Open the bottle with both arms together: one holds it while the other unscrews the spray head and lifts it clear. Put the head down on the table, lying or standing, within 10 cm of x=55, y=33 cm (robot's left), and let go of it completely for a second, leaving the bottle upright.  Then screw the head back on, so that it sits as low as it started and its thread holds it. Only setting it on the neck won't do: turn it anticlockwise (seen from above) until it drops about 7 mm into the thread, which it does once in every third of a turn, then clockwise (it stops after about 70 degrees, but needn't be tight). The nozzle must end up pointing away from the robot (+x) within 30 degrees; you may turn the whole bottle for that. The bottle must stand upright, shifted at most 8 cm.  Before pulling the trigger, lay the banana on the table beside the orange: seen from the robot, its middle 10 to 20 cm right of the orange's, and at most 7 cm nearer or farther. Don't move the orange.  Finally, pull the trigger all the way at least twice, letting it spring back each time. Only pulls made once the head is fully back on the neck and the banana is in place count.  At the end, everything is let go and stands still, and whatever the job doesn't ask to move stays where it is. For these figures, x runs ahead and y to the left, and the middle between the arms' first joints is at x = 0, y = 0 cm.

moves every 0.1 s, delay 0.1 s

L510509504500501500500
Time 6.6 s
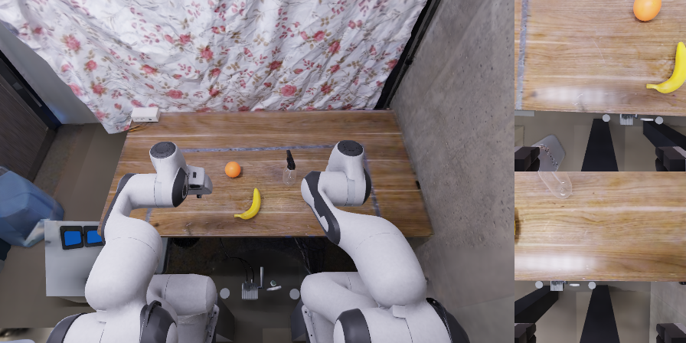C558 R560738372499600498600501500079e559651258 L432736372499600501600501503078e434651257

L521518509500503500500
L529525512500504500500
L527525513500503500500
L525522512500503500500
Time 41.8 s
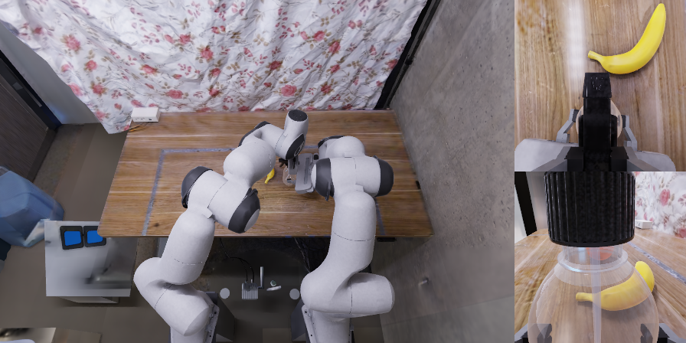C558 R529798434409538515517501599058e563680359 L531771432500600499504501600016e473674339

L500503499
L500504499
L500504499
L500505499
L500500500
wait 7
L500501500500507500490
L500501500500515500490
L500501500500520500490
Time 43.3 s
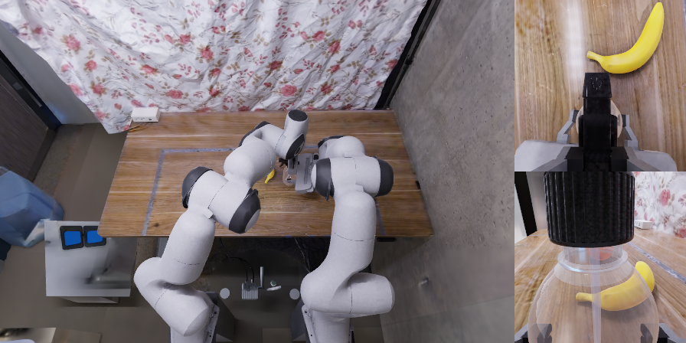C558 R529798434409538515516501599058e563680359 L531771432499600499514501599016e473674339

L500500500500522500490
L500500500500531500490
L500500500500539499490
L500500500500543499490
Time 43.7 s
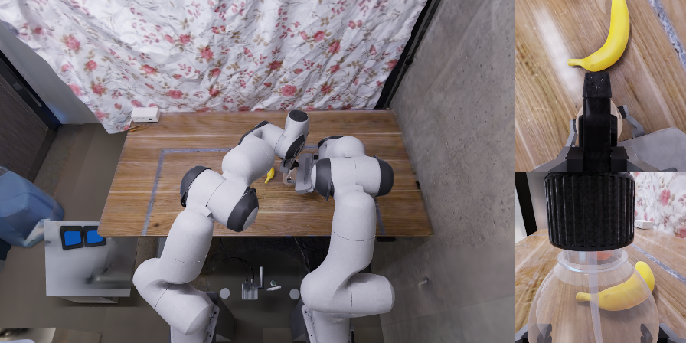C558 R529798434409538515516501599058e563680359 L531771433499600500549501587016e471674340

L500500500500545499490
L500500499500543500490
L499500500500540500490
L500500500500523500490
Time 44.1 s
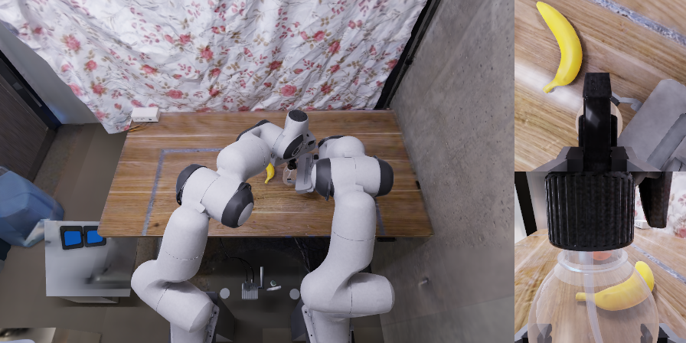C558 R530798434409538515516501599058e563680359 L531771433499600500595501532016e468674342

L500500500500505499490
hold
hold
L500500500500500500514
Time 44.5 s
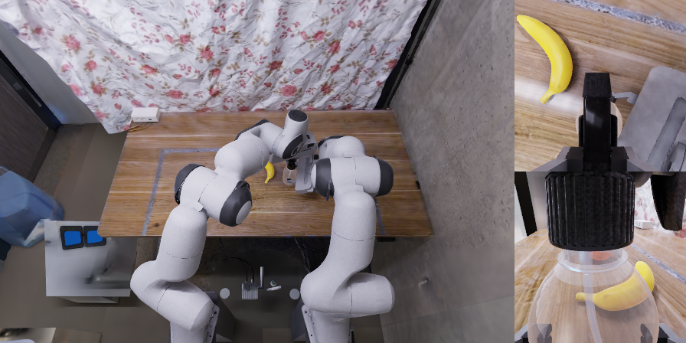C558 R529798434409538515516501599058e563680359 L531771433500600499596501528016e467674343

L500500500500500500513
L500500500500500500513
hold
hold
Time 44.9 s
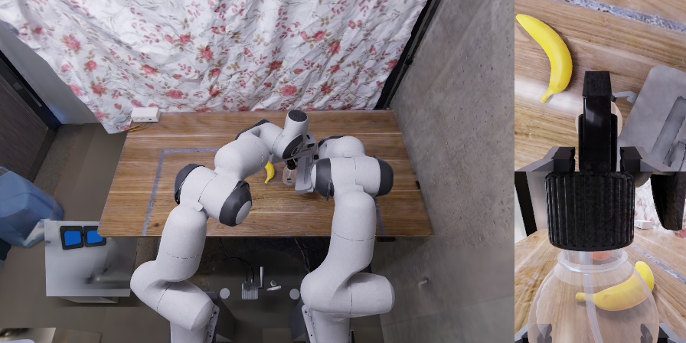C558 R529798434409538515516501599058e563680359 L531771433500600499596500528029e467674343

hold
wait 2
L498490503
L496479507
L492481512502501492500
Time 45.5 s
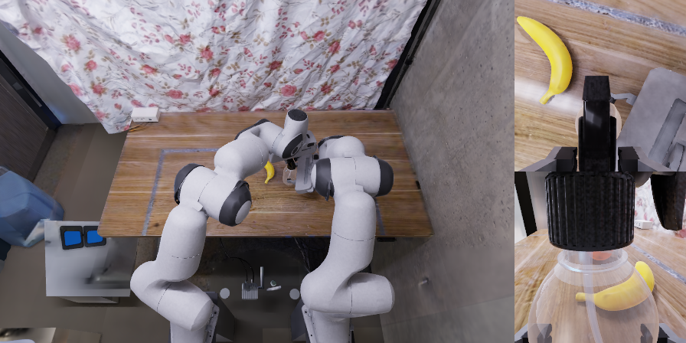C558 R529798434409538515516501599058e563680359 L531768434500600500596500528027e465673343

L489490514503503484500
L484504515504503479500
L483505514504503480500
L489501514504503480500
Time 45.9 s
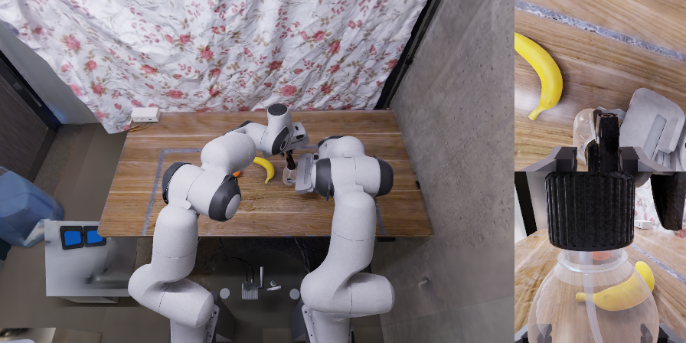C558 R529798434409538515516501599058e563680359 L526766440521598504594479525027e459670344

L490502513503503480500
L490507512504502480500
L492511511504502480500
L497515506504503480500
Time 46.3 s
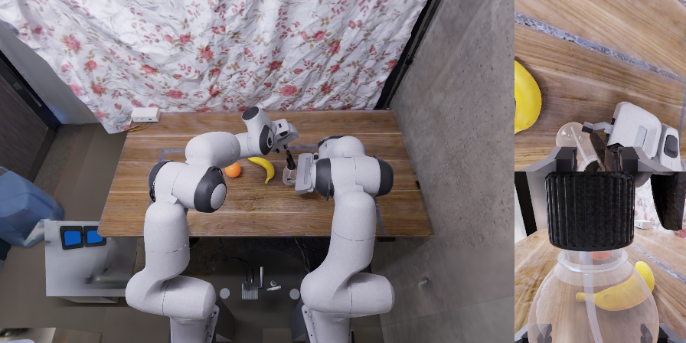C558 R529798434409538515516501599058e563680359 L521768447550586509584449520027e447673350

L499517505504503480500
L499520504505502480500
L501522503505502480500
L502522502505502480500
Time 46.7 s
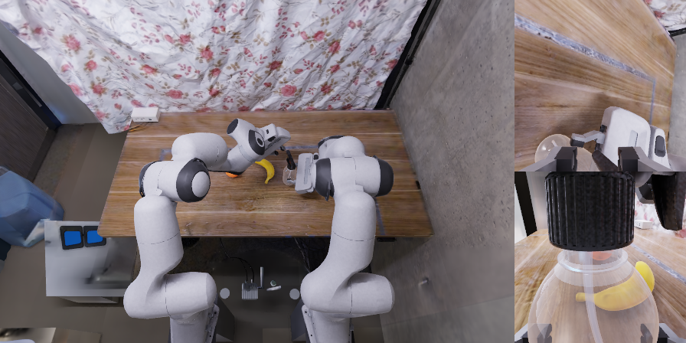C558 R529798434409538515516501599058e563680359 L520775448570571511569429514027e437680356

L502521503505502480500
L507519503504502485500
L512518503502501491500
L513510502501500497500
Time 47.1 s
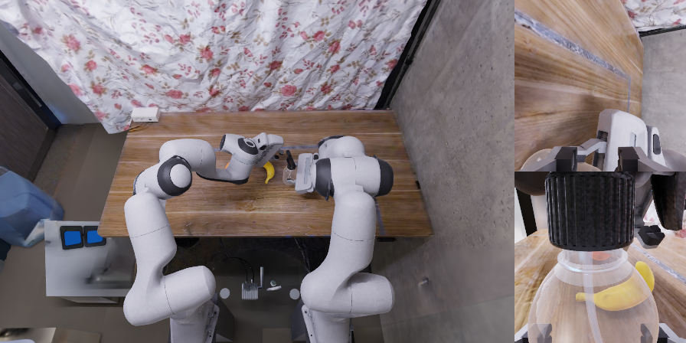C558 R529798434409538515516501599058e563680359 L522783449585551512551414508027e424694364

L512504497
L507503492
L507504490
L504503494
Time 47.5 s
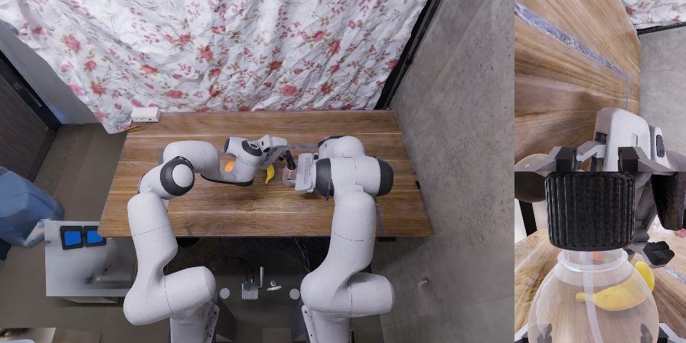C558 R529798434409538515516501599058e563680359 L526785447586550512549413508027e425697365

L502502495
L502502494
L503502491
L503501491
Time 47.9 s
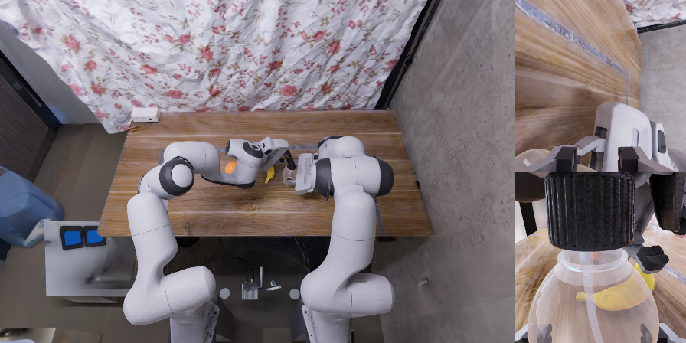C558 R529798434409538515516501599058e563680359 L527785446586550513549413508027e425697365

L503501491
L502501494
L501501496
L501501497
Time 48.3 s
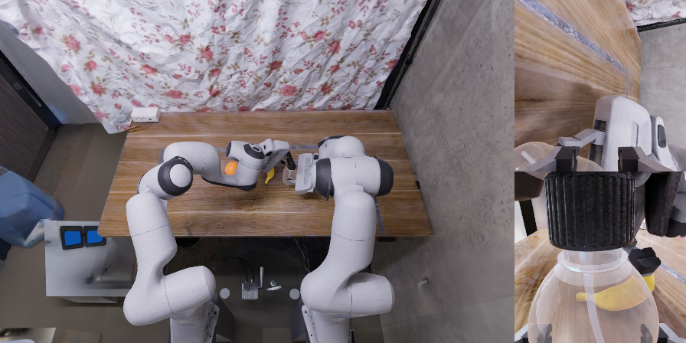C558 R529798433409538515516500599058e563680359 L528785444586550513549413508027e425697365

L501501497
L501501497
L501501497
L501501497
L501501498
L501501498
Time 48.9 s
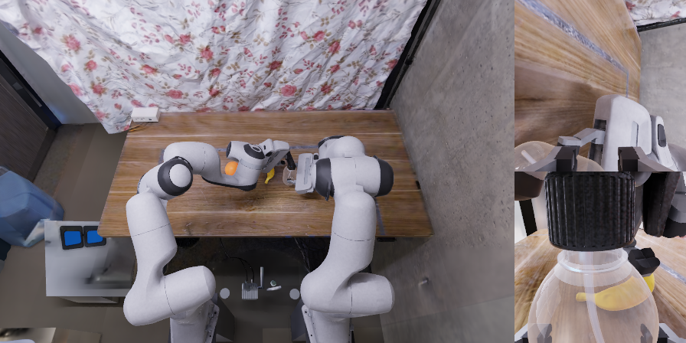C558 R529798433409538515516500599058e563680359 L528785444586550513549413508027e425697365

L499501505
L498501512
L496501518
L496501520
L496502511
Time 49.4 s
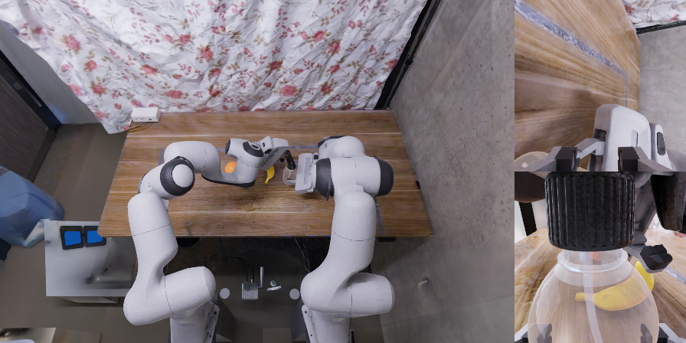C558 R529798434409538515517501599058e563680359 L526785449586550513549413507027e426698366

L497501504
L499501494
L501500491
L502500491
